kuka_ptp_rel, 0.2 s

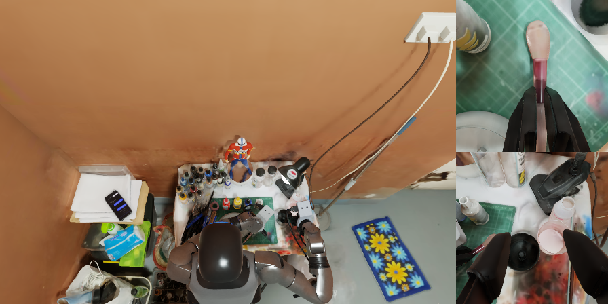R joints 31 -58 -47 -32 64 51 14, 221 -302 153, 77 12 -63, 15 -99 0, 49. L joints -67 -22 -61 51 -73 50 39, 204 -177 21, 29 -31 -91, -73 -68 0, 7. Camera -85 1 1197, 49 -3 -87, -5 -100 1

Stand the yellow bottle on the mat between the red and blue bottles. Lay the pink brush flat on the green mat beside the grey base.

R: PTP_REL {A1 0.10, A2 0.22, A3 0.11, A4 -0.31, A5 -0.31, A6 -0.21, A7 -0.19}
R: GRIP(49.8)
L: PTP_REL {A1 0.24, A2 -0.05, A3 -0.10, A4 0.02, A5 0.00, A6 -0.23, A7 0.45}
L: GRIP(0.0)
